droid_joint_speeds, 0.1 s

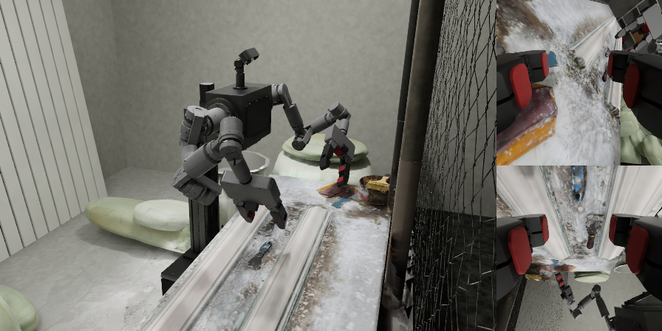R joints 161 -37 67 66 99 -125 -71, 414 -463 121, -2 62 -78, -100 -3 0, 106. L joints -106 -69 99 -113 -83 82 -3, 509 98 114, 13 -91 -39, -62 -38 69, 106. Torso joints 533. Base. Head 8 52. Camera 979 -1777 853, -41 85 -34, 90 44 0

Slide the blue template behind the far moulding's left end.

[0.00, 0.00, 0.00, 0.00, 0.00, 0.00, 0.00, 0.00, 0.23, -0.26, 0.00, -0.13, 0.41, -0.09, -0.88, 0.00, 0.000, 0.000, 0.000, 0.00, 0.00, 0.00]
